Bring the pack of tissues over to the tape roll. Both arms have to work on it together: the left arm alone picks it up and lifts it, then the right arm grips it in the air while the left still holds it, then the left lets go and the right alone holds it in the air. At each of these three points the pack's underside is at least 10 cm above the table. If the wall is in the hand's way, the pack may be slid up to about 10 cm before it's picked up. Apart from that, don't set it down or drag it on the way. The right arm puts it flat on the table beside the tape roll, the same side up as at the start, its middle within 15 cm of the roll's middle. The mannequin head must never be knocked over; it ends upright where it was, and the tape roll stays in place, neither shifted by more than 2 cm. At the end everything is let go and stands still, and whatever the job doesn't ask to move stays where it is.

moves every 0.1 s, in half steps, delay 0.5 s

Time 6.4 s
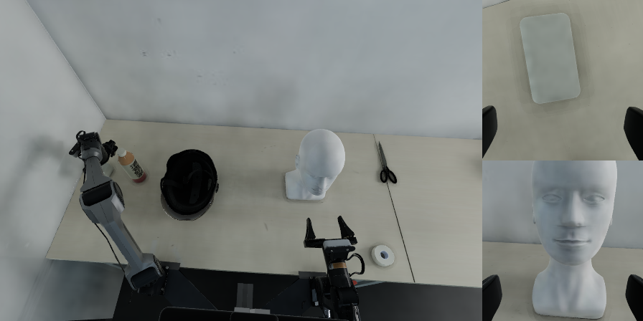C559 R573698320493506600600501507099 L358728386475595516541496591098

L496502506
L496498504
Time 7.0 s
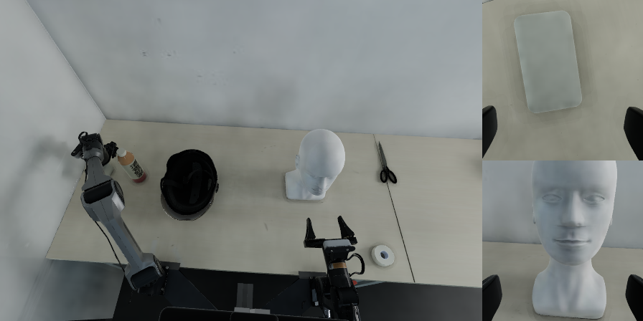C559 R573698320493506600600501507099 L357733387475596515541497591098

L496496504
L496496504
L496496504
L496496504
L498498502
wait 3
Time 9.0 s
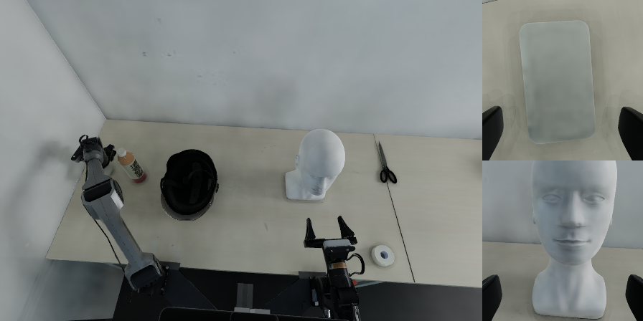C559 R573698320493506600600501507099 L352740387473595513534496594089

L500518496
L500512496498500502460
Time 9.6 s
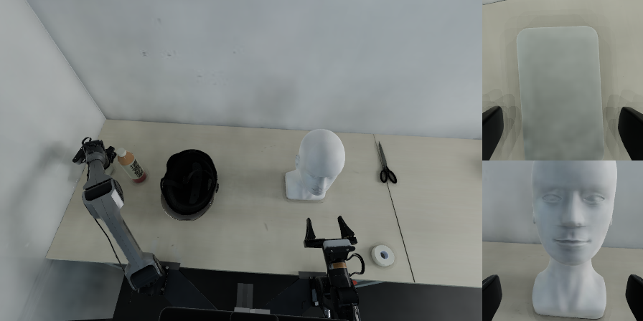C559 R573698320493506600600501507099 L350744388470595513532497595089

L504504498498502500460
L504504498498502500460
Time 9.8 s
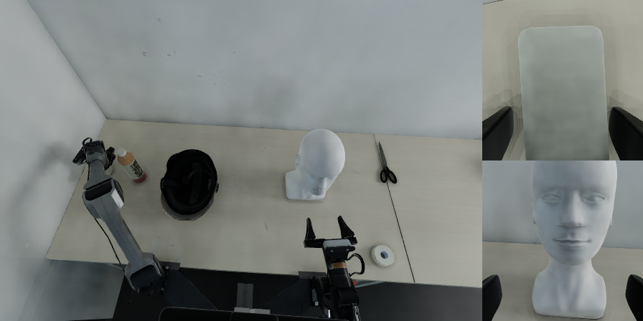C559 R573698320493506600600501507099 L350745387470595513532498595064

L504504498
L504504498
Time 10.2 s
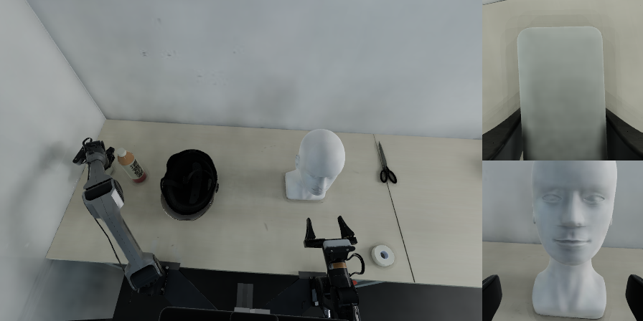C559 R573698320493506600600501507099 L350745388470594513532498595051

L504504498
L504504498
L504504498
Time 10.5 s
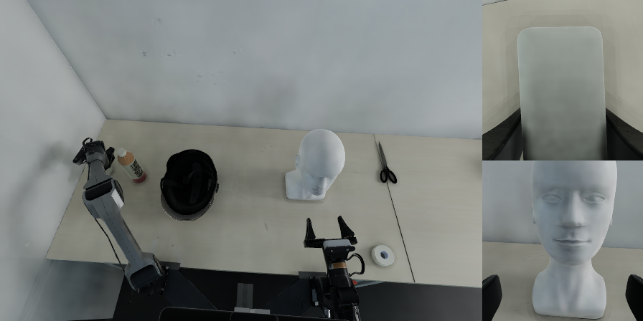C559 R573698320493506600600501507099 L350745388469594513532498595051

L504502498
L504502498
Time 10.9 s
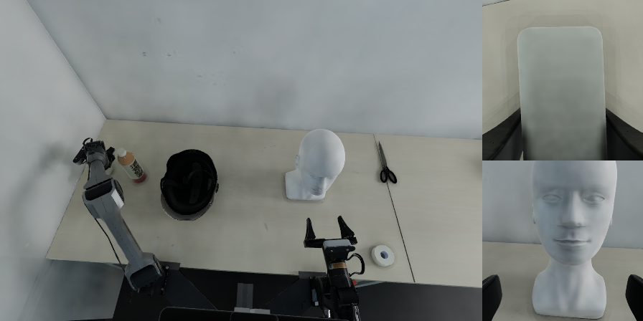C559 R573698320493506600600501507099 L350745388469594513533498595051

L502502498
L504502498
L506466496
L508430494498502496490
L514394491500514500490
L516360495506522504490
L518348499513532511490
L524352497513538513490
L518400497509528510490
L512446499506514504490
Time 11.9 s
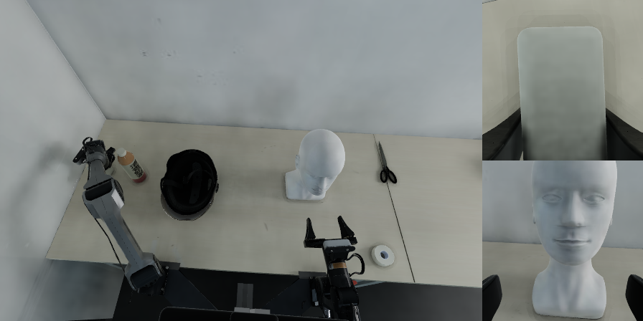C559 R573698320493506600600501507099 L351742386471595510534500594051

L506476500
L502486500
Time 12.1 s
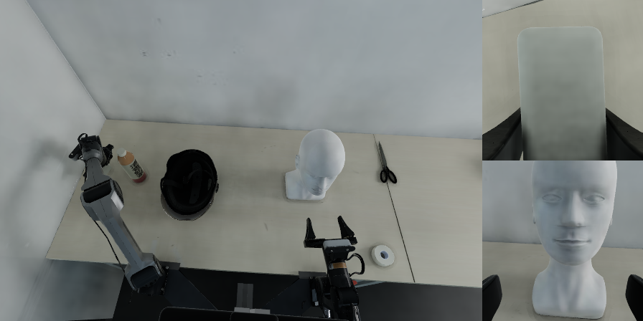C559 R573698320493506600600501507099 L353732385471595513540500592051

L500482502
L500480502
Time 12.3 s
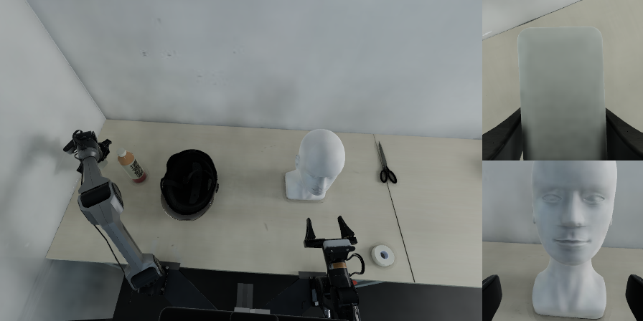C559 R573698320493506600600501507099 L354724385469594518547499588051

L498480502
L498478504
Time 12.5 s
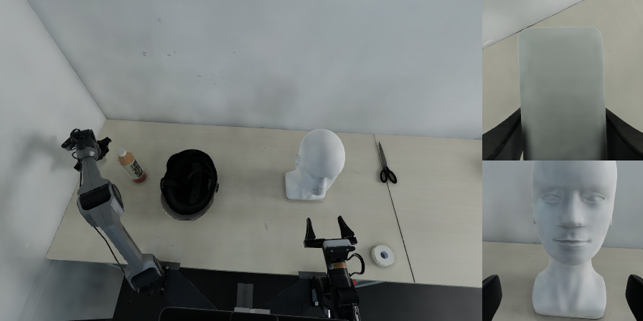C559 R573698320493506600600501507099 L355718385469593521553499585051

L498478504
L498478504
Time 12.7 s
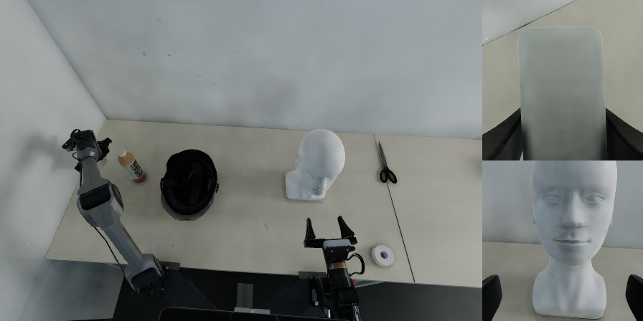C559 R573698320493506600600501507099 L355719385469593520553499585051

L498478504
L498478504
L498478504
L504450508508510504490
L511424511510520507490
L523400513513530511490
L531386514517536513490
L527404513515528511490
L532410508515530511490
L540414504513534511490
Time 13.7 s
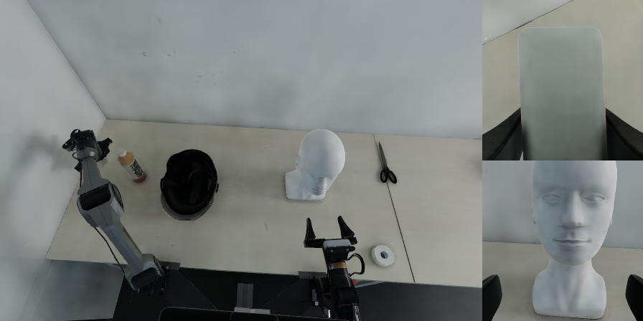C559 R573698320493506600600501507099 L356718385470593521555499583051

L534426502511528511490
L540424504513532513490
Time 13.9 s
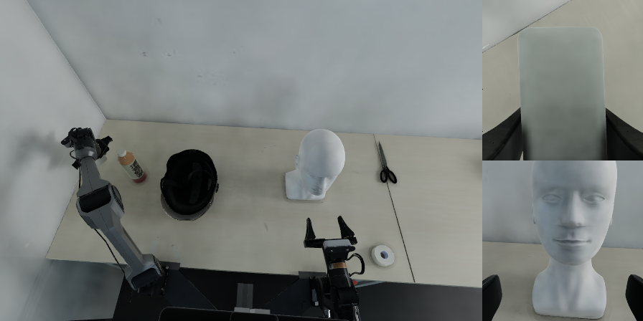C559 R573698320493506600600501507099 L357714385470592524560499580051

L550422501515536513490
L540434502513528511490
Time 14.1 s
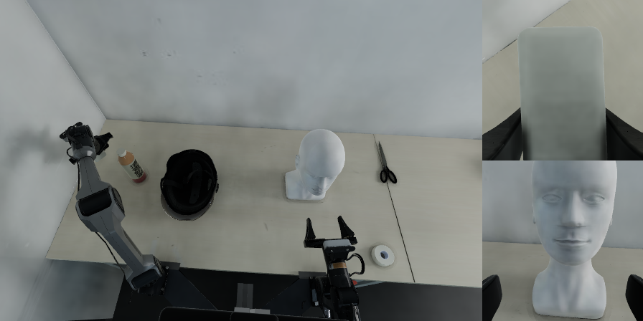C559 R573698320493506600600501507099 L359707386469590530568499573051

L548432501515532511490
L558432499515534513490
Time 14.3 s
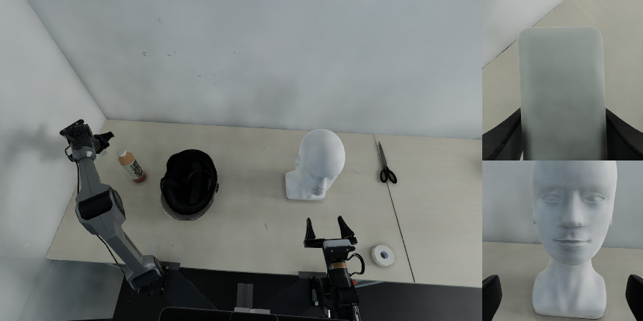C559 R573698320493506600600501507099 L362702386470589533574499568051

L544444502515528511490
L554446501515530511490
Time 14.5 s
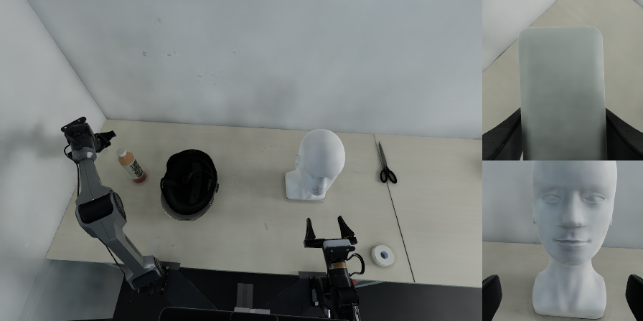C559 R573698320493506600600501507099 L366697386471588538580501559051

L564448499515534513490
L552456499513528511490
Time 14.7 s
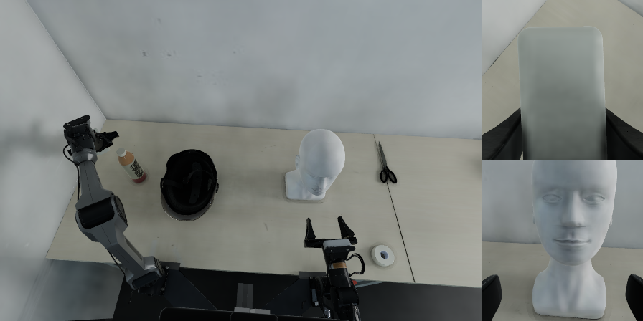C559 R573698320493506600600501507099 L370693385472586542586502552051

L560456499515532511490
L568458496515534511490
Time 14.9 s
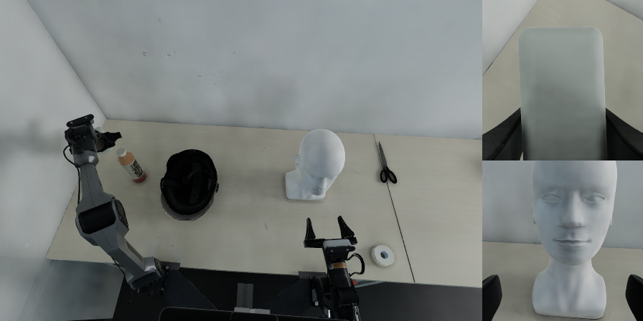C559 R573698320493506600600501507099 L374690384474585546590504544051

L556462497515528509490
R490490503500494494500 L562462497515530511490
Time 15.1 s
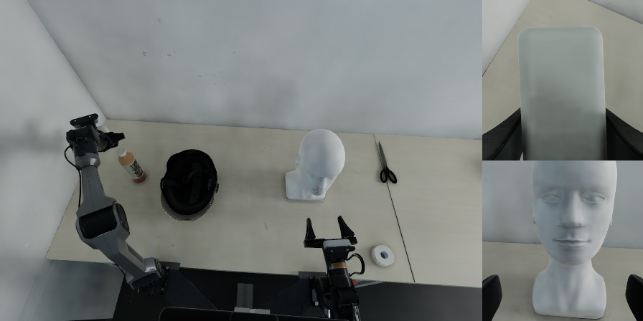C559 R573698320493506600600501507099 L377688384475584548592505538051

R482482503497490488500 L570462494517534511490
R482480503497490488500 L558466497515528509490
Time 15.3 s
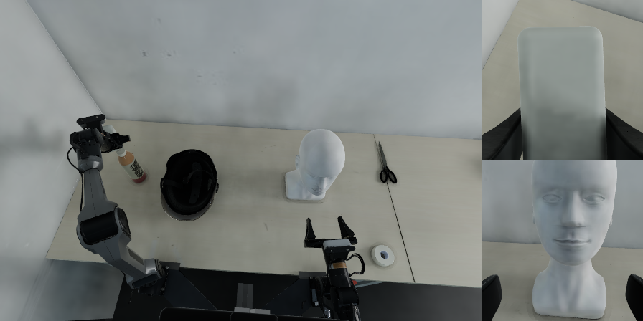C559 R573698320493506600600501507099 L384686383478583552596508527051

R476470503499488482500 L564464497515530509490
R472464504499484476500 L572464494517532511490
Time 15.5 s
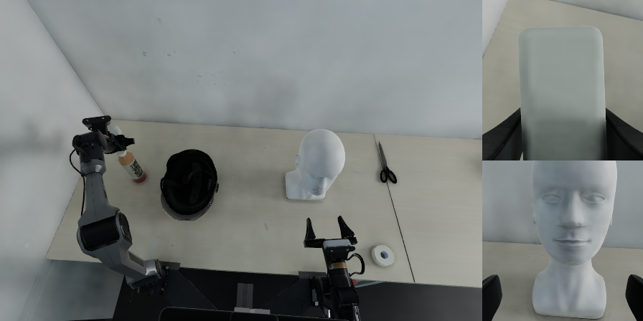C559 R573698320493506600600501507099 L389685382482581555598510518051

R474468503499486478500 L562466495515528509490
R472466504499484476500 L566466492517530509490
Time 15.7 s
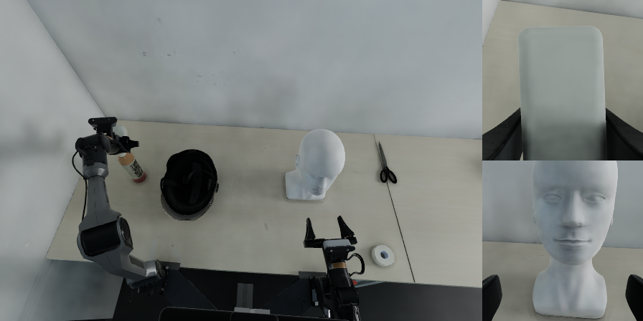C559 R573698320493506600600501507099 L392684382483580557599511513051

R466464504499482474500 L572468490517532509490
R472468504499484478500 L562470493516528507490
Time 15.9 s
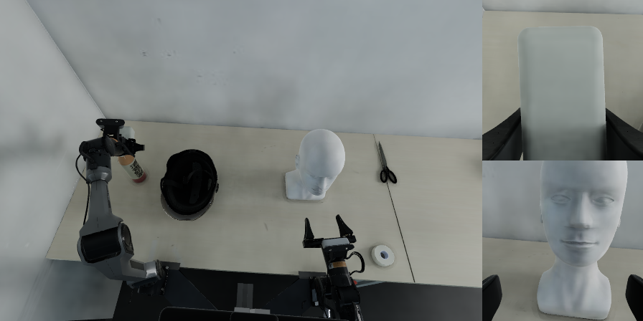C559 R570696321489508599599499511099 L399684381488579560599514501051

R470466504499484476500 L566470490516530507490
R466464504499482474500 L571470488517532509490
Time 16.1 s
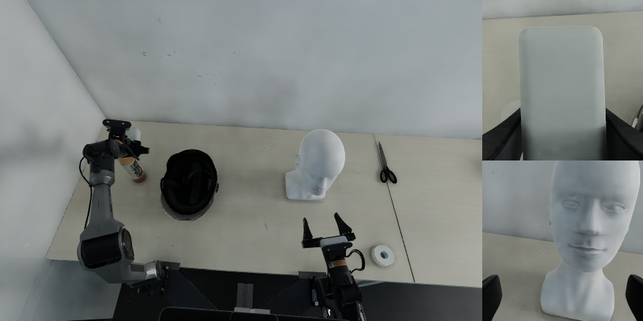C559 R568694321485509598599494516099 L405683379491578562598517492051

R470468504499484478500 L562470491514528507490
R468466502499484476500 L566472490516530507490
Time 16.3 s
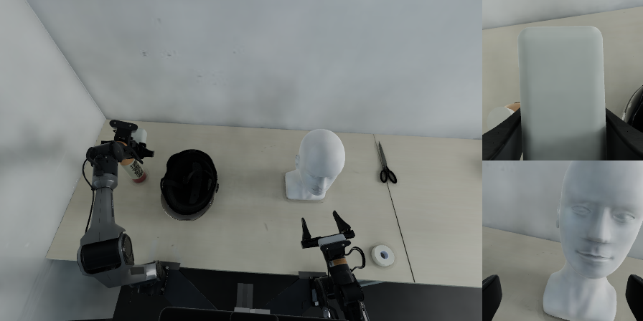C559 R567693321482510598598490519099 L409683379494577564597519486051

R464466502499482476500 L571472488516532507490
R470470502499484480500 L562474491516526505490
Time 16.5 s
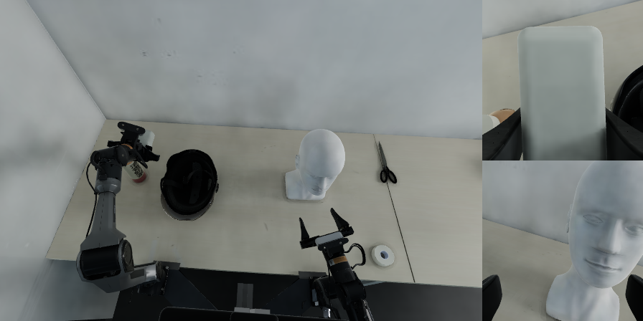C559 R563690321477513596595483525099 L416682377499575566594522476051

R468468502499482480500 L565472488516530505490
R464468502499480478500 L571474484516532507490
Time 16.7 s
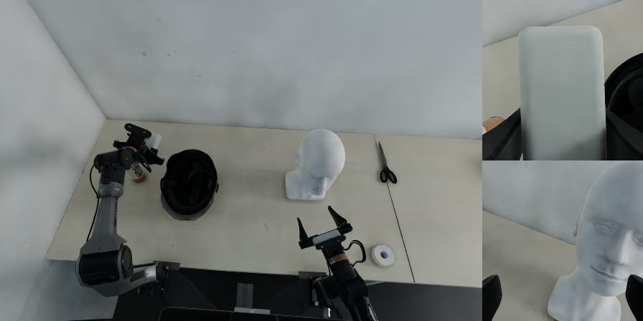C559 R561688321473515595593478529099 L420682376502574567592524470051

R470472504499484482500 L559474489516526505490
R468470504501482480500 L563474487516528505490
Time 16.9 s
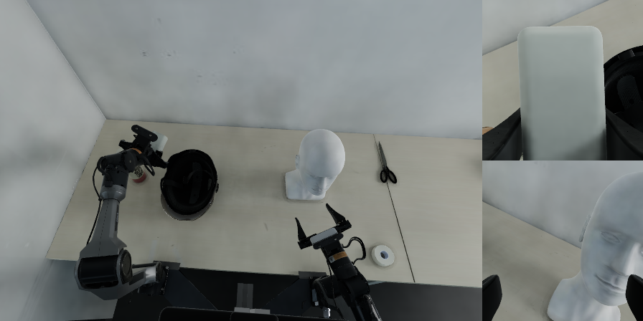C559 R558686322469517593589471535099 L427682374508573568587528460051

R466468504501480476500 L571476484516532505490
R472472504501482478500 L559474487514528503490
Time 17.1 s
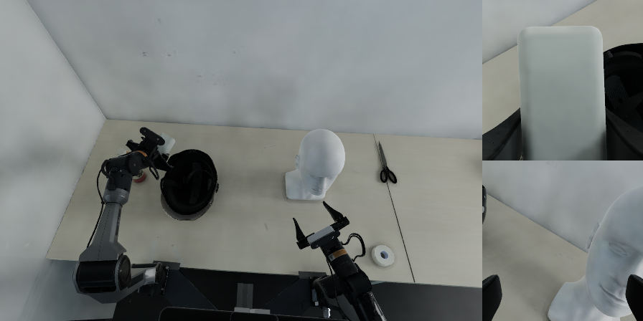C559 R556684322465520592585466540099 L432682373512572568583531453051

R472472506501482478500 L563476485516530503490
R468472508501478476500 L571476482516532503490
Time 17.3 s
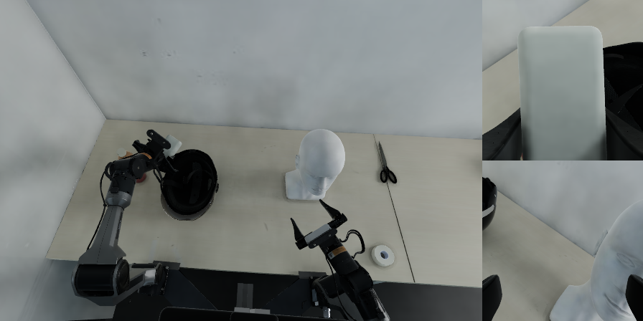C559 R553682322461523589581462545099 L438682371517571568577534446051

R472474506501480482500 L559476485516526503490
R470474506501478482500 L563476483516528503490
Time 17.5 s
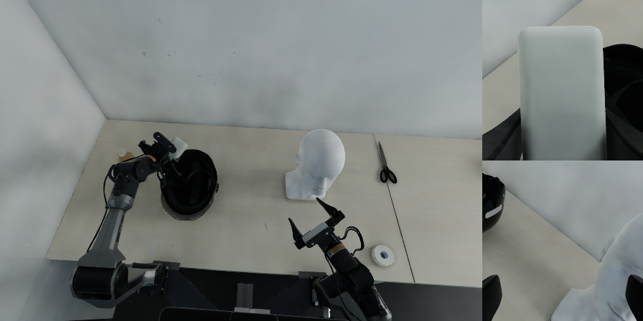C559 R550680322458525587577459549099 L443682370521570568572536441051

R466474508499476480500 L569478480516532503490
R472476507499478484500 L557476485514526501490
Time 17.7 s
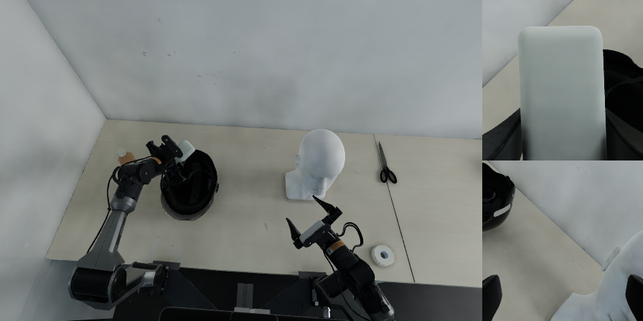C559 R548678322455528585572454553099 L448683368526570567565539435051

R470476508501476484500 L561478483516528501490
R466474508501474482500 L569478480516530503490
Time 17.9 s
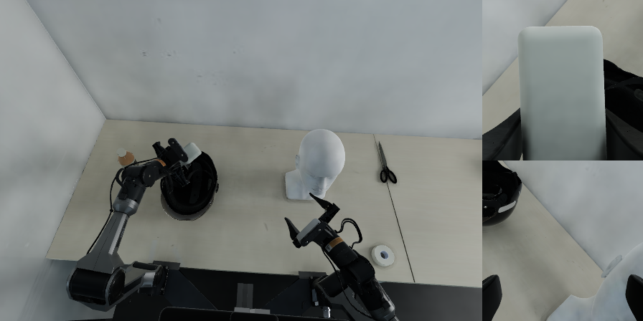C559 R546677322454530584567450555099 L453683367529569566559541431051

R472478507501480486500 L559478483514526501490
R474478509501478484500 L563480481514528501490
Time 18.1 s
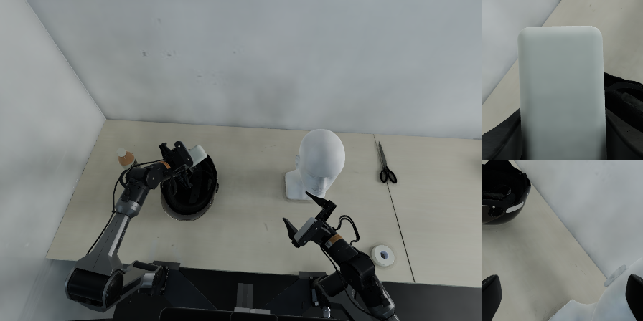C559 R543675323450534580560446560099 L459683364535568565550545426051

R473480511499476482500 L569484478514532501490
R474482509499480486500 L559484483512526501490
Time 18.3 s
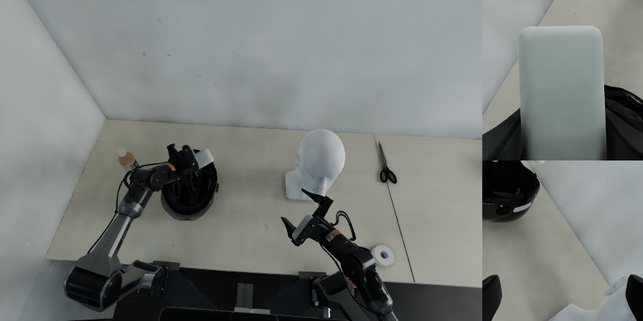C559 R541674323448537577553443563099 L464684362539568562542547423051

R473484513499478486500 L563488483512528501490
R471484518501476484500 L569490480512530501490
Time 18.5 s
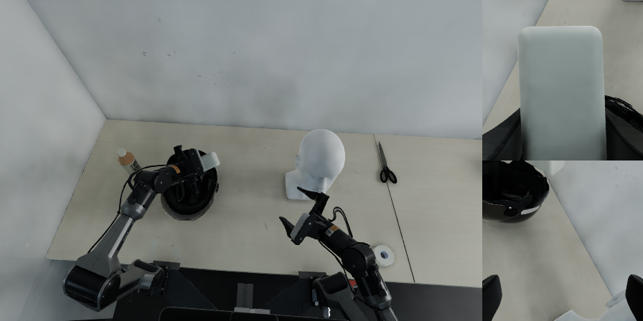C559 R538672323444539573545441567099 L470684360543567560534550420051

R475486513501478486500 L559490485510524501490
R471490520501478488500 L561490483512526501490
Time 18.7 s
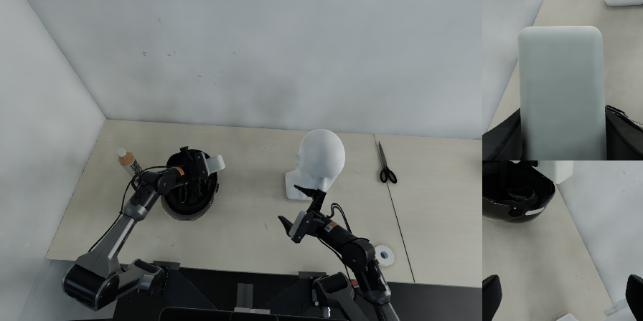C559 R537671324442542570539439569099 L474684358547566558526553419051

R469494524499476488500 L563488485512526501490
R469496524499478490500 L561486487512526501490
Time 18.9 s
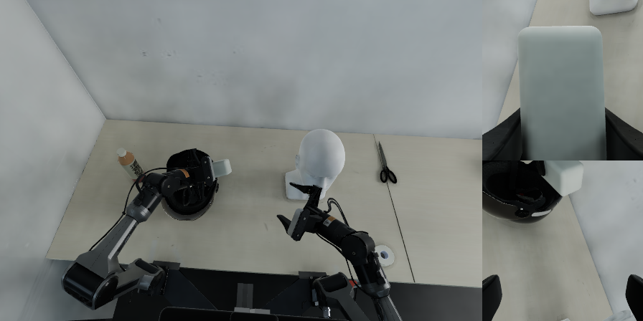C559 R535670325440545566532438571099 L479684356551566555517555419051

R467502524500484492500 L553484489510522499490
R469506522500490496500 L544480494510516495490
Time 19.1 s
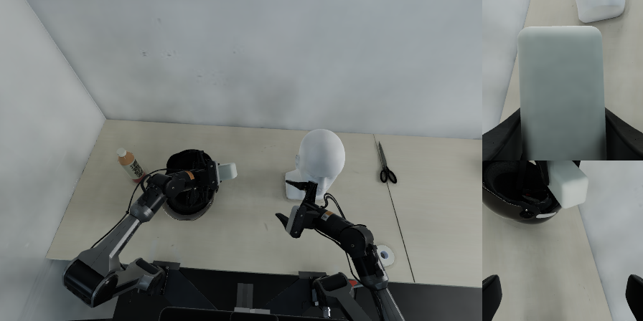C559 R532669326438548562524436573099 L484685353555566552509557419051

R471506520502492500500 L538478496508512496490
R477504521 L532476500508510494490
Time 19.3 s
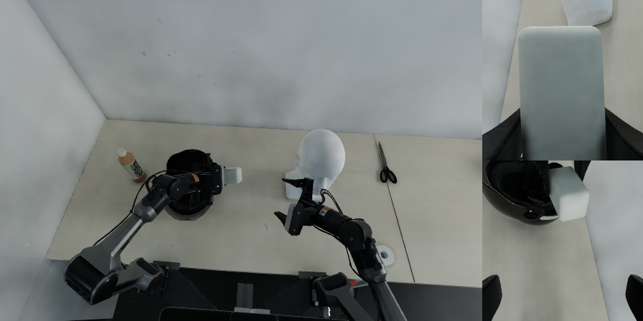C559 R530669328437551558517436575099 L489686351557566549501559419051

R481502519 L528476502508508494490
R481502517502498500500 L524476503508506494490
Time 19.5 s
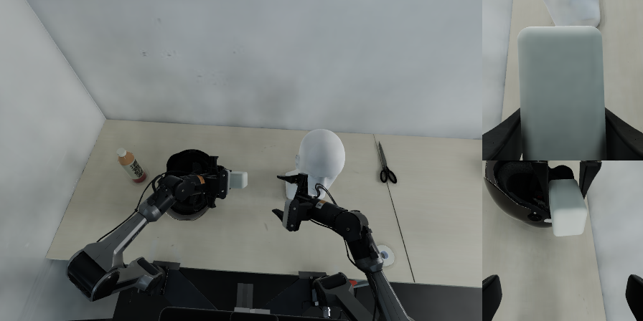C559 R529670329435553555511435575099 L492687349559567546494560420051

R483504515 L524474503506506494490
R483504515 L524474503506504494490
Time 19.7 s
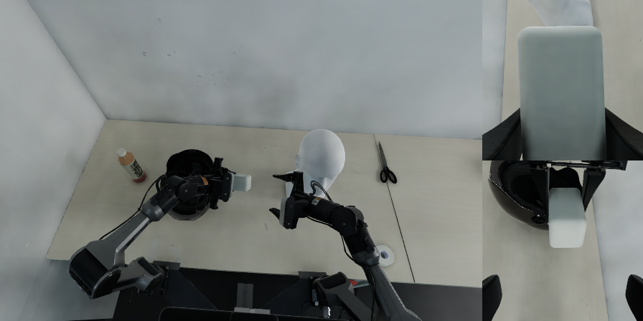C559 R526671331434555552508436577099 L496688347561567543488561422051

R485502515500498500500 L524476503506504494490
R489500513 L518476505504504494490
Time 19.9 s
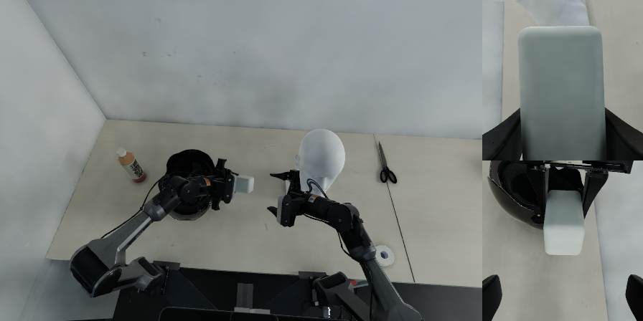C559 R524673333434555551506436576099 L498688346562567541485562423051

R493496510 L513476509504500494490
R494492508 L511474509504500494490
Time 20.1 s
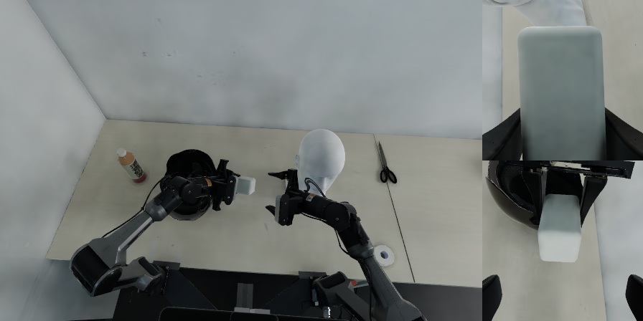C559 R523673334434555551505436576099 L499688346563566540483563424051

R494490506 L509476510504498494490
R494490506 L509476510504498494490
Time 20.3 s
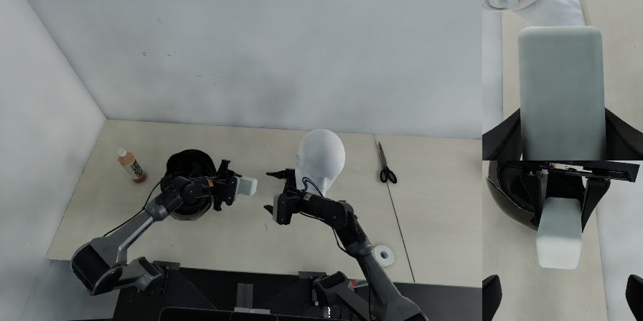C559 R522674334434555551505436577099 L500688346563566540481563425051

R494490506 L508478508504498494490
R496490506 L509478510504498494490
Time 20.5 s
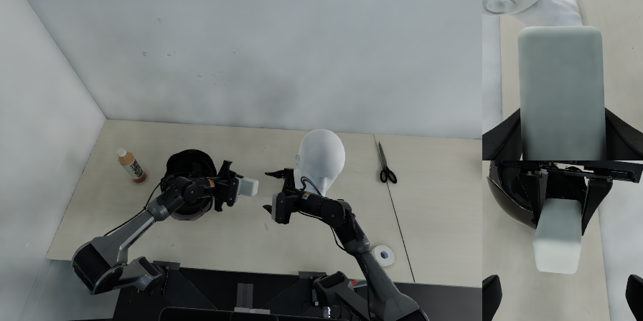C559 R521675335434556550505437577099 L501688345564567539480563425051

R496490506 L507478510502498494490
R494490506 L507476510502498494490
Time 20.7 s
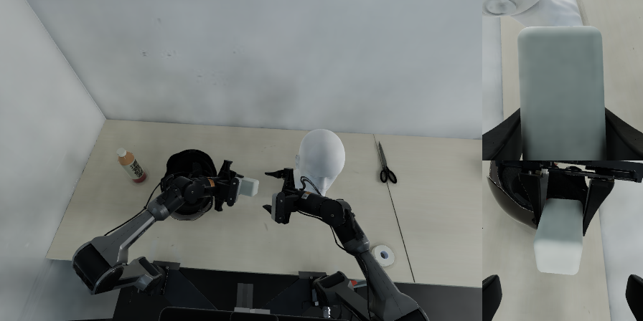C559 R521675335434556550504437578099 L502688345564566539479563425051

R494490506 L507476510504498494490
R496490506 L507478510504498494490
R496490506 L507478510502498494490
R496490506 L507478510502498494490
R496490506 L505478510502498494490
R477506517504502506500 L505478510504498494490
R463520524504504508500 L507478510504498494490
R457530528503504510500 L507476510502498494490
R471522520500504506500 L505476510502496494490
R475516517500502506480 L507478510502496494490
R475512515500502506480 L505478510502496494490
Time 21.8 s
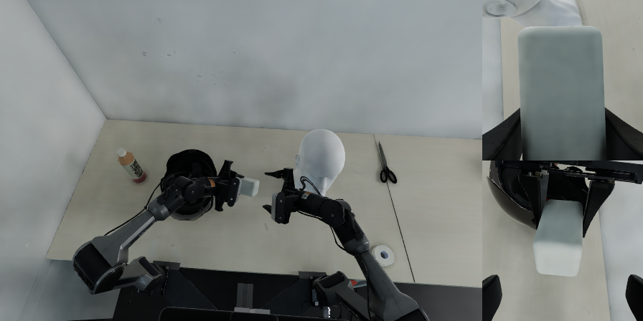C559 R521675335434556550504437577099 L502688345564566539479563426051

R475514515500502506490 L506478508502498494490
R479514513500502506500 L506478508504498494490
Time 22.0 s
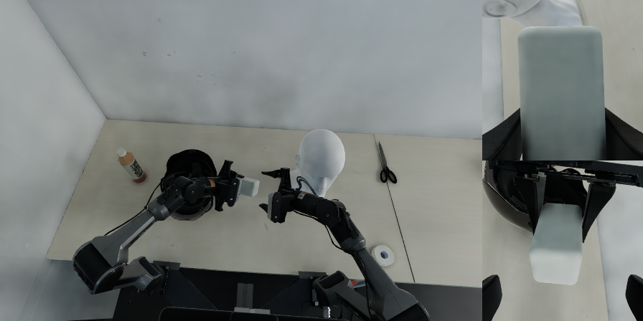C559 R519676336433554551506436576099 L502688345564566539479564426051

R483512513 L506478508504498494490
R483510511502502504500 L506478508502498494490
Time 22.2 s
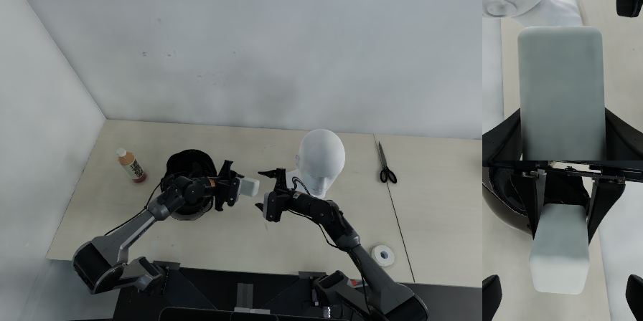C559 R516680338433553551508436576094 L502688345564566539479564426051

R483508511 L507478510502498494490
R483508511500502504500 L507478510504498494490
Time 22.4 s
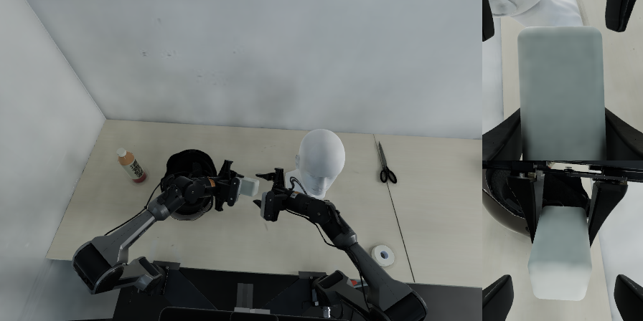C559 R514681339432552552509436576080 L502688345564566539480563425051

R487508511 L506478508504498494490
R490504507500502504460 L506478508504498494490
